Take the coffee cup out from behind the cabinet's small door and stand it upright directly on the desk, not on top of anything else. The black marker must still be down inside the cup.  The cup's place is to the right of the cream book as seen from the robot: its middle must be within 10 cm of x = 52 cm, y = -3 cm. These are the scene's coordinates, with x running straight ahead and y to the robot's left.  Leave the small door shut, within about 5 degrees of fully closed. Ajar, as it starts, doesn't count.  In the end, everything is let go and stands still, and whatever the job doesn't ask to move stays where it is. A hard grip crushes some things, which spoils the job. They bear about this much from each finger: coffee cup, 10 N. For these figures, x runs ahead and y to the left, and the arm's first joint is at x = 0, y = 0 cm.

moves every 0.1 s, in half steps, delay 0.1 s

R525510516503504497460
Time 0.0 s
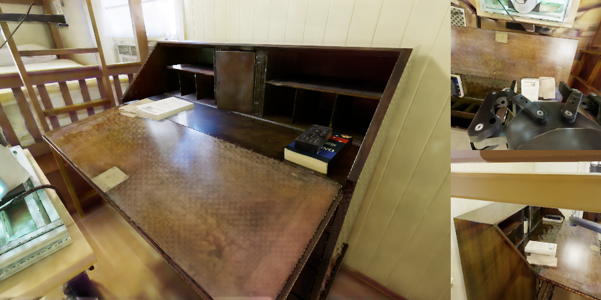C528 R399485424511599498420510559088e340426318

R547520531507508494460
R570530546510512489460
R566528536508512492460
R572530539508514490460
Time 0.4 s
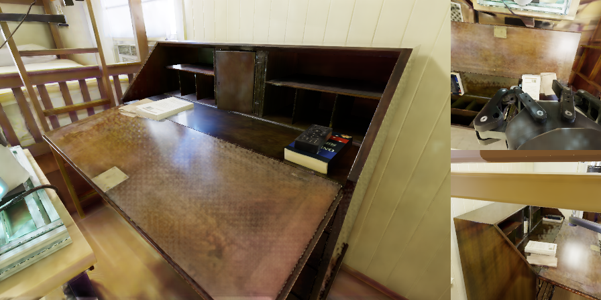C528 R405488429513599501422510561056e341425321

R575528542510516489460
R585530548511516487460
R568524538507514488464
R570526539507514488474
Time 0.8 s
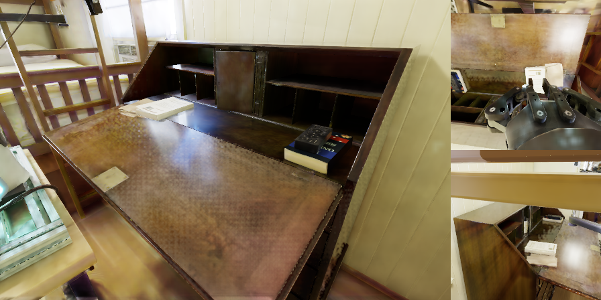C528 R414492435518598505426510567016e343422327

R573526543509514487484
R581530549510516485494
R566524538507512488500
R568528540507514488500
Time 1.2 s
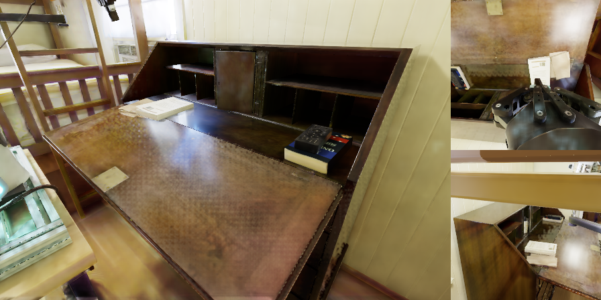C528 R424496441523597509431510572000e346419333

R571528543509514487500
R582528551510516485500
R567524540507512488500
R569524542508512490500
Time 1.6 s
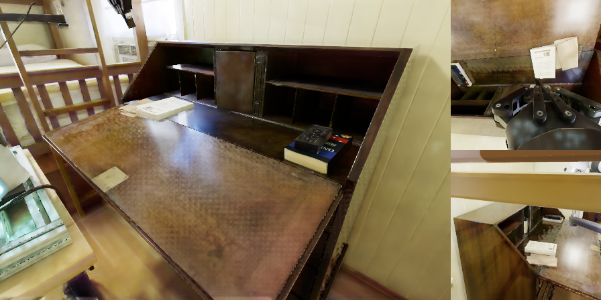C528 R433501446528595512436510576000e350416340

R574524546510514489500
R585524554511516487500
R568518546508512490500
R571522549508512490500
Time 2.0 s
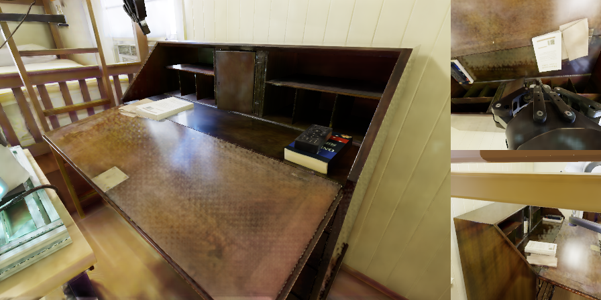C528 R442505452534593514441509580000e355415347

R575522555510514489500
R584524558511516487500
R569520550510512489500
R572524551510512491500
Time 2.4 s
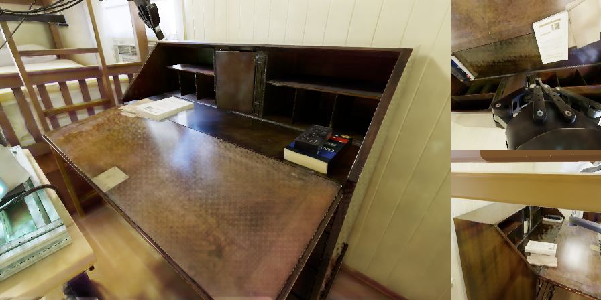C528 R452509458539590516447508584000e362414355

R575524555512512491500
R584526560513514488500
R569520550510512491500
R570524554511512493500
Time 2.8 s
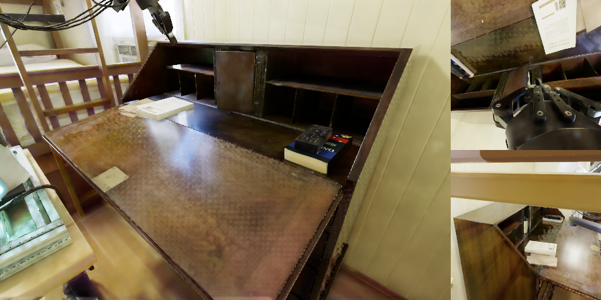C528 R461513463545588518452507587000e370414362

R575524557512512491500
R580524561514512490500
R568522554513510493500
R563520551511510493500
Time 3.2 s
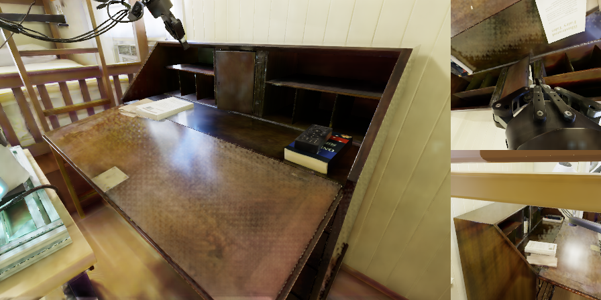C528 R471516469550585519457505590000e380415367

R556516547511508493500
R551512542511508493500
R545510538509506496500
R541506530509506496500
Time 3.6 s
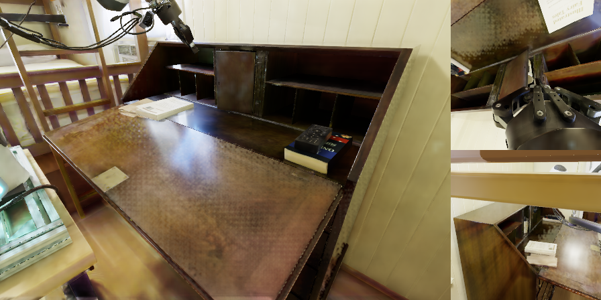C528 R476519474553583520461503592000e388418371

R538504527507504496500
R535502522507504496500
R532502520505504497500
R530502519505504497500
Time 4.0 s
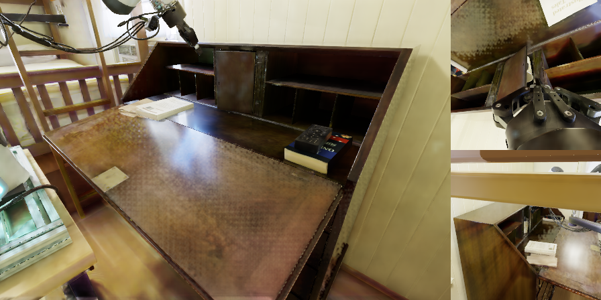C528 R480521476554582520463502593000e392419373

R528504519505504497500
R523502517505502497500
R518500514
R513498511
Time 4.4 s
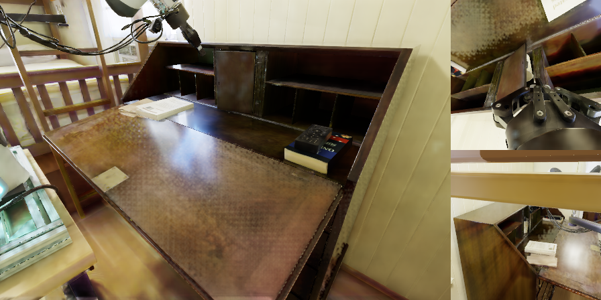C528 R482522478555581520465501594000e394420374

R511496510
R511494510
R508496508
R506498507
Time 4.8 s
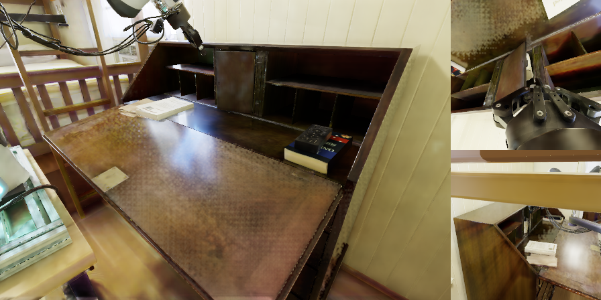C528 R483521478556580521465500594000e395421374

R501500504
hold
hold
hold
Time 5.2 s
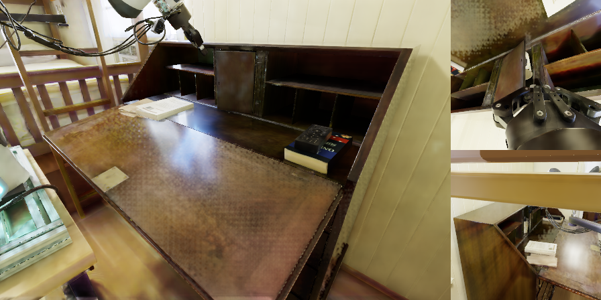C528 R484521479556580522464500593000e395421374

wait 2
R524506504501500496500
R546514510502500493500
R559520513502500491500
R564526516502498493500
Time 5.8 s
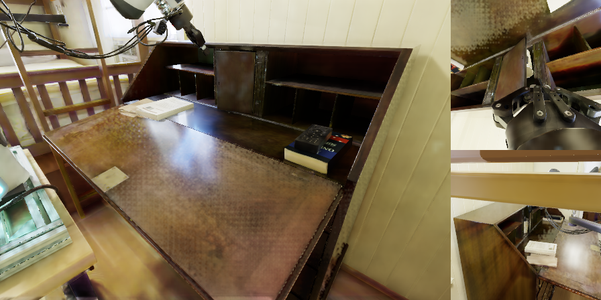C528 R488522479559578522465501593000e397422375

R549522514
R534514510
R514504492
R501494473501500502500
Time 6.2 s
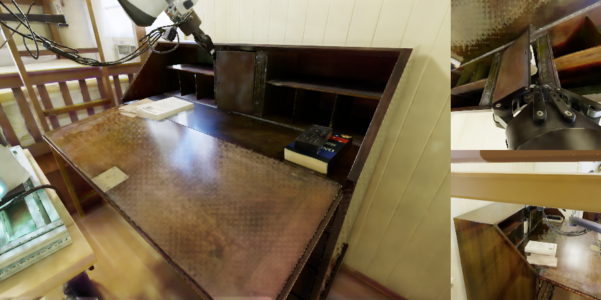C528 R494525480560577523464500593000e402424377

R494488448498498507500
R489484426495496512500
R486480400492488517500
R484476384490482517500
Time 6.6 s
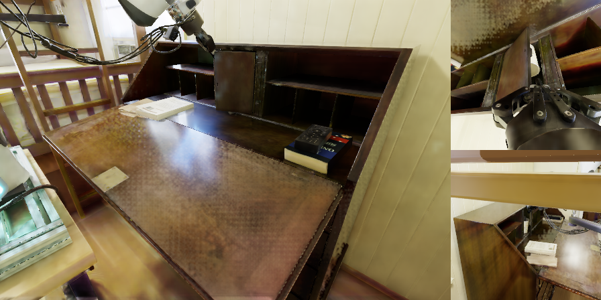C528 R495524475556580523462499593000e401423375

R482478393490480515500
R481482391489474513500
R481488395489470513500
R480492416492474510500
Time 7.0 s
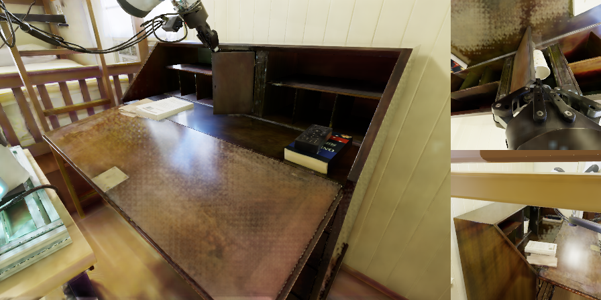C528 R497522462546585526452499588000e396420369

R481494422491476506500
R488498423493472506500
R487500437495476503500
R496500424495470503500
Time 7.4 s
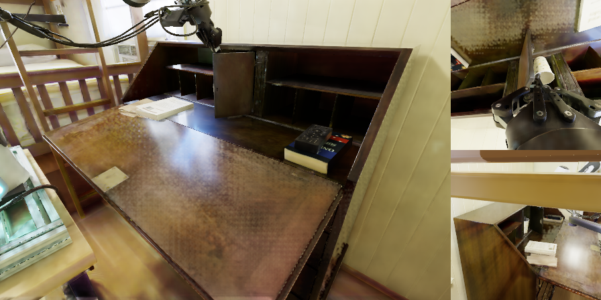C528 R498521452540587530442499582000e393418366

R496500431495472503500
R509500423496466501500
R520500418496462501500
R515500426496464501500
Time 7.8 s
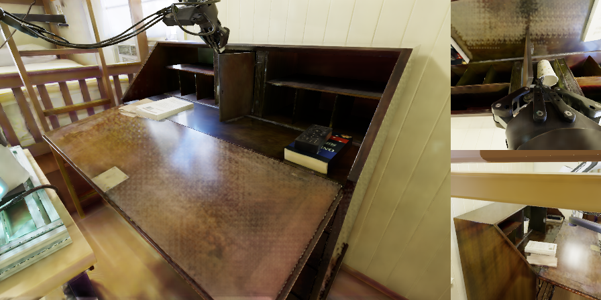C528 R501521445537587534433500574000e392417365

R527500429500462500500
R536496434504460499500
R538494447508462498500
R550494456512462497500
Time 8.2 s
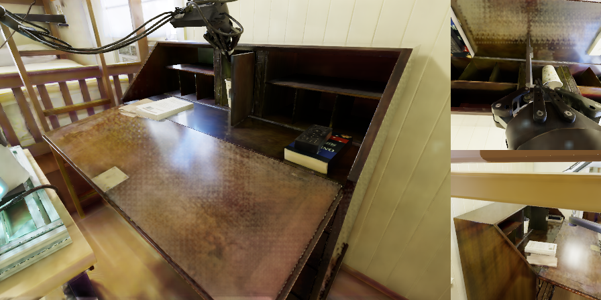C528 R509522432532586540420502560000e393418363

R555498467514464496500
R545500484512472499500
R531504498512480499500
R513504511515484500500
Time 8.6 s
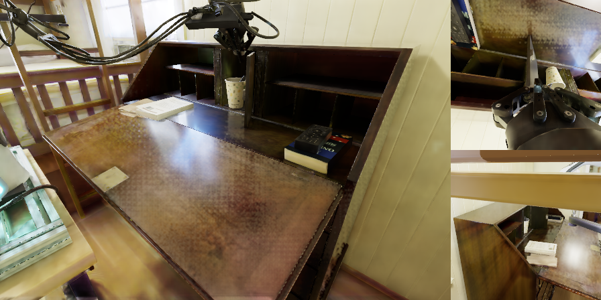C528 R517522425529584546413503550000e398419361

R485506523515488500500
R467506525513490501500
R457504526511492501500
R452506521508494500500
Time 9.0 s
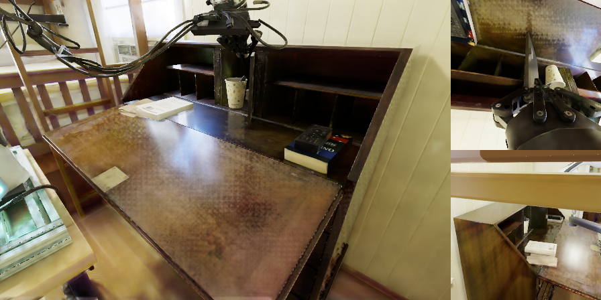C528 R516523428528581551412501547000e400420361

R452504515508496500500
R455502510506496498500
R458498505
R460496504
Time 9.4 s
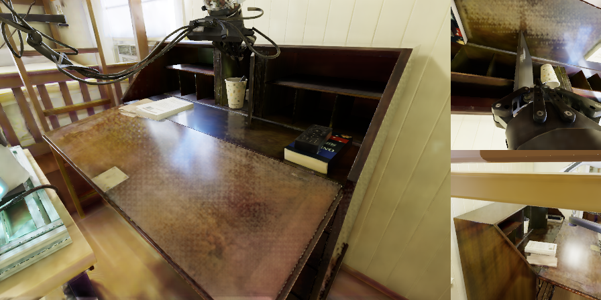C528 R513525430526580553411499545000e399419362

R460496504503500495500
R461494502
R467494500
R473494499
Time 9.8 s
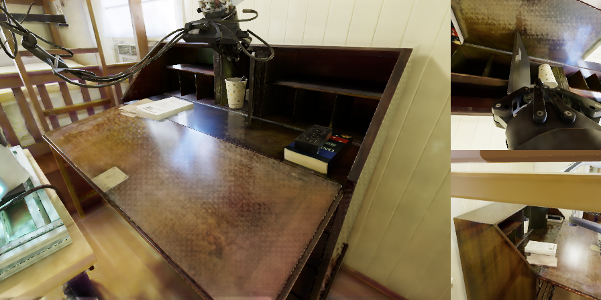C528 R510526431527580554411499546000e398419362

R477492498
R479492499
R479492499
R481494499
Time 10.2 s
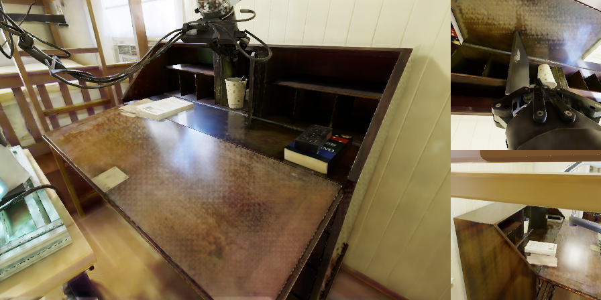C528 R509525431527579554411500546000e396418362

R486494495
R493496496
R498498494
R503500497
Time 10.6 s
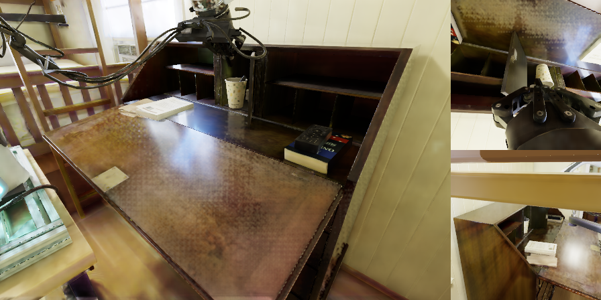C528 R507524431528579554411501545000e394418362

R504502501
R503502503
R503502505
R503502503
R503502503
R503502503
R503502503
R503502503
R494522524506500498540
